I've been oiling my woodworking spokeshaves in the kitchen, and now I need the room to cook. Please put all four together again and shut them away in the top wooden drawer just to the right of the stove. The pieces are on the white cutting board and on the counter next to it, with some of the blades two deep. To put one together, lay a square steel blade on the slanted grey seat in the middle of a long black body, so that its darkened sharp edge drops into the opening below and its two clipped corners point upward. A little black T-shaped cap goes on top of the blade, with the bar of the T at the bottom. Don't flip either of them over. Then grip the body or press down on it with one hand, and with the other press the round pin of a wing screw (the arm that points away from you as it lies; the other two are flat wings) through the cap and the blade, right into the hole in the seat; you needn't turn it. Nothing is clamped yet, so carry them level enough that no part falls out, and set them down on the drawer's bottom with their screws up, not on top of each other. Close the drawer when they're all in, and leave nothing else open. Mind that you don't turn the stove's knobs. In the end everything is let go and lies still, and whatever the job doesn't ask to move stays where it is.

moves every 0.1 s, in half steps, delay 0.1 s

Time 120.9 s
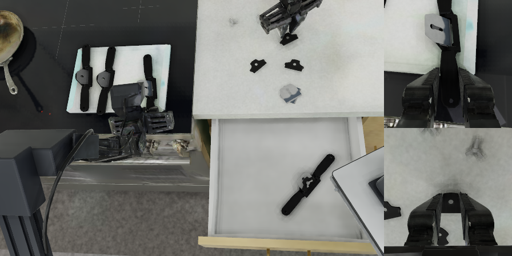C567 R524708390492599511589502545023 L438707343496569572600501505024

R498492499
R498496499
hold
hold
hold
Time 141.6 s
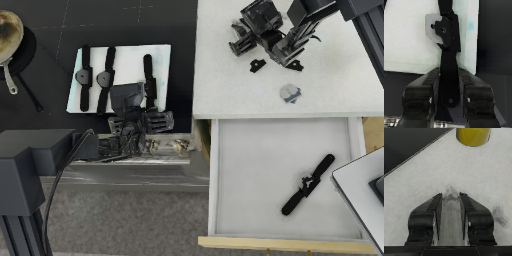C567 R492708405447537576581497558022 L438707343496569572600501505024

R489480504
R491490500
R494496499
R495498497
hold
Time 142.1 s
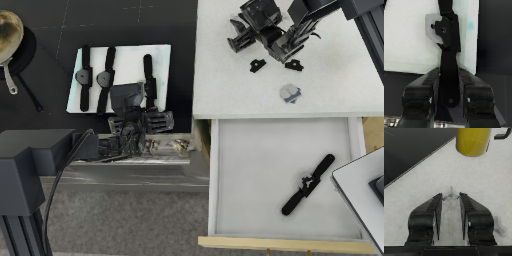C567 R491705406446535576581497558022 L438707343496569572600501505024

hold
hold
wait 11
R483492485493496486500
R464482468488490473500
R447474453486484465500
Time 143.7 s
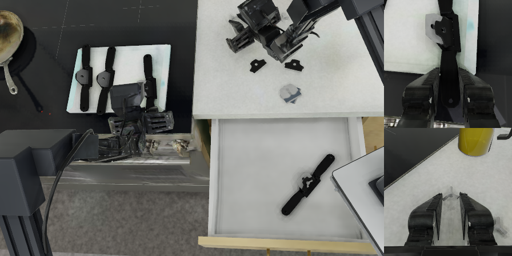C567 R489704403447541574579494561022 L438707343496569572600501505024

R443476447485480462500
R446478446482480463500
R451478449482480463500
R448478450483478466500
R444478450484476468500
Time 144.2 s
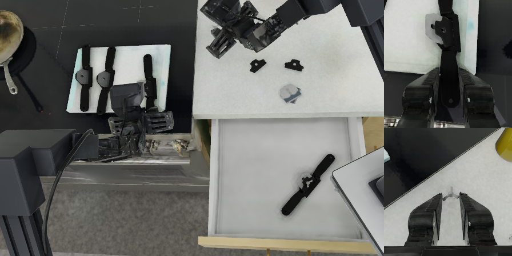C567 R477699391451565559564481574022 L438707343496569572600501505024

R440474454485474471500
R437472455485474471500
R439476456484472473500
R435478454484470473500
R435478454481470478500
